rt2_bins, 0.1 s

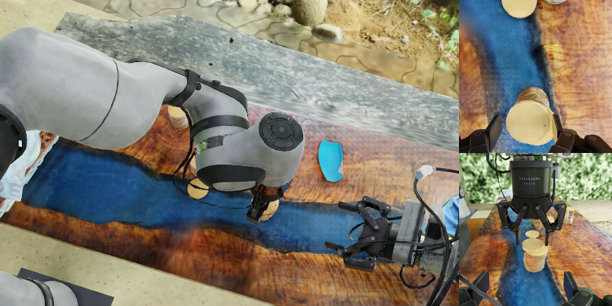R 339 -245 122, 12 94 -31, 99 -12 0, 89. L 359 -93 76, 0 1 -100, 99 -17 0, 63. Camera 59 -101 978, 40 12 -91, 28 -96 0

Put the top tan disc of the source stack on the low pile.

0 128 128 128 128 128 128 0 128 128 128 128 128 128 77
